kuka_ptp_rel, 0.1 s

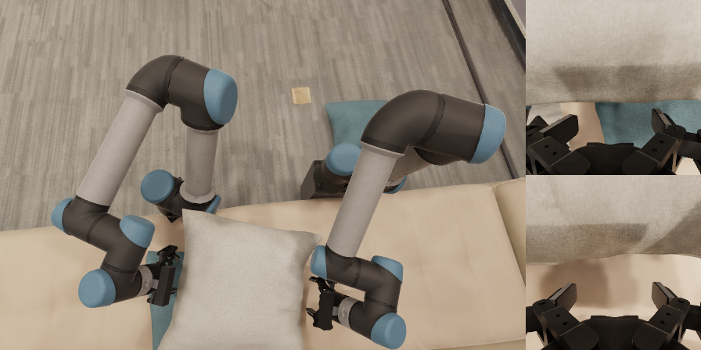R joints -107 -85 118 -122 -121 80, -414 -124 588, 25 46 -85, 95 -30 12, 85. L joints -333 -122 130 -88 -76 -105, -288 274 643, 2 -30 -95, -95 30 -12, 85. Camera -294 10 1534, 30 -5 -95, -15 -99 0

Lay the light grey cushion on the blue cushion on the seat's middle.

R: PTP_REL {A1 -0.54, A2 -0.36, A3 0.09, A4 -0.42, A5 0.54, A6 -1.55}
R: GRIP(85.0)
L: PTP_REL {A1 -0.58, A2 1.13, A3 -0.32, A4 -0.24, A5 0.27, A6 -1.54}
